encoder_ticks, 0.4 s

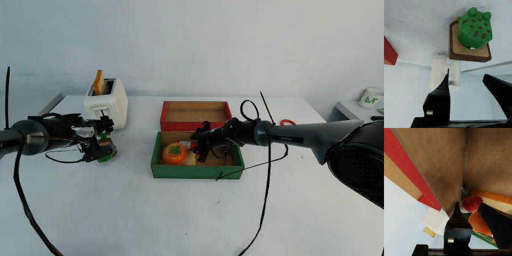R joints 31 118 -76 49 15 79, 424 13 49, 45 52 -73, -89 16 -43, 42. L joints -2 92 -52 72 23 86, 419 357 126, 69 34 -64, -47 88 -3, 77. Camera 15 32 512, 73 -2 -68, -1 -100 2
2398,3387,1188,2601,2221,2942,42,2027,3090,1461,2862,2308,3023,77

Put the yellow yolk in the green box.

2363,3265,1168,2378,2349,3079,41,2027,3090,1461,2862,2308,3023,78
